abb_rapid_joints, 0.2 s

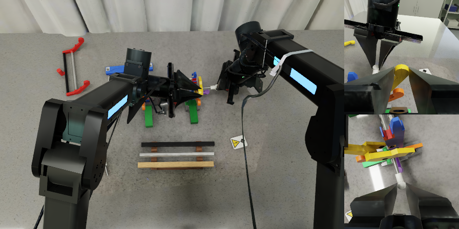R joints 6 141 109 -49 -18 116, 496 -142 102, 12 33 -93, 95 -32 1, 14. L joints -17 145 97 -5 71 -135, 450 -64 164, -9 -96 -27, -99 7 9, 20. Camera 148 36 761, 37 -4 -93, -9 -100 0
T_ROB_R: MoveAbsJ [6.0,140.6,108.9,-48.8,-17.7,115.7], vmax, fine, tool0;
T_ROB_R: g_MoveTo 14.3;
T_ROB_L: MoveAbsJ [-17.5,144.7,97.4,-4.8,70.8,-135.0], vmax, fine, tool0;
T_ROB_L: g_MoveTo 20.3;

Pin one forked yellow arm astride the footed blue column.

T_ROB_R: MoveAbsJ [6.0,140.6,108.9,-48.7,-17.6,115.7], vmax, fine, tool0;
T_ROB_R: g_MoveTo 0.0;
T_ROB_L: MoveAbsJ [-17.0,145.1,97.4,-3.8,67.7,-134.1], vmax, fine, tool0;
T_ROB_L: g_MoveTo 0.0;
